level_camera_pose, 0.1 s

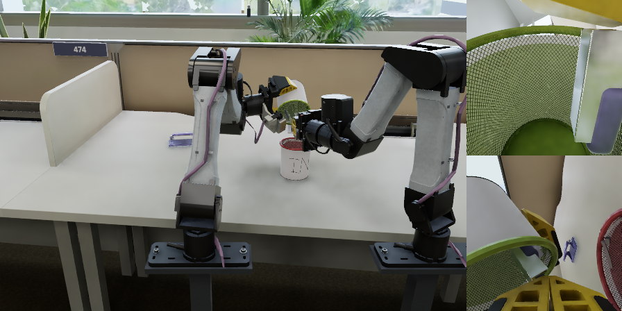R 171 380 1084, -40 12 91, 6 99 -11, 0. L 162 328 1147, 97 -10 20, 0 91 41, 84. Camera 536, 0 40 92, 100 0 0
R543595521460512591506599489000 L540582537597490520500591541084

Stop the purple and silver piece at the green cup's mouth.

L540582537597490520501591541078
